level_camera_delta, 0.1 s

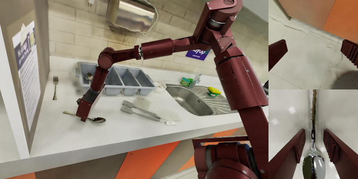R -90 476 437, -14 99 1, 12 0 99, 29. L -491 929 -124, -38 85 37, 70 0 72, 92. Base. Head -49 40. Camera 491, 16 51 84, 95 -30 0

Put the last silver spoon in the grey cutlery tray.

R500500500500500500471 L500500500
